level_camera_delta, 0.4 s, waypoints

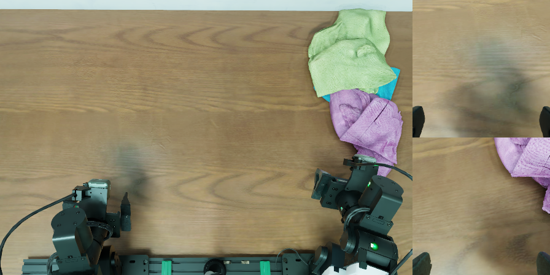R 320 812 190, 3 68 73, 98 12 -15, 80. L -217 797 138, 1 62 78, 100 5 -5, 90. Camera 908, 1 94 33, 100 -2 0

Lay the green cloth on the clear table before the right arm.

R533469558497504524492
